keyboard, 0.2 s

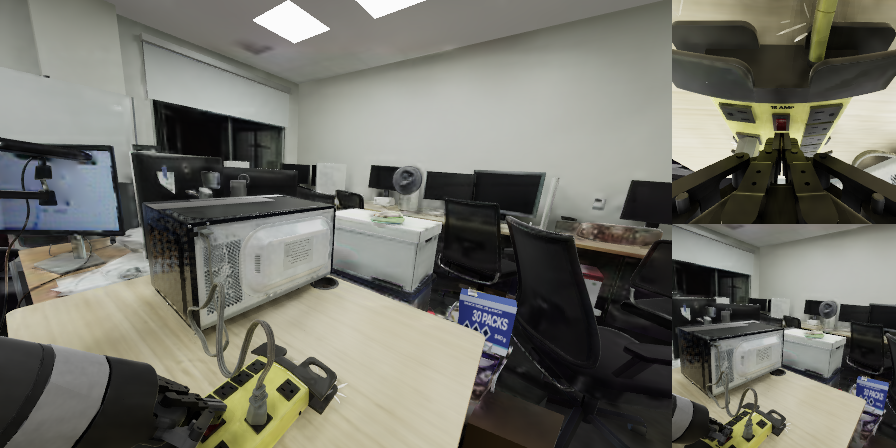R -140 307 251, 39 71 59, -84 0 55, 1. Camera 376, 1 22 97, 100 -6 0

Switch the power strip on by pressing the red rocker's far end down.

> f1 s1 x1
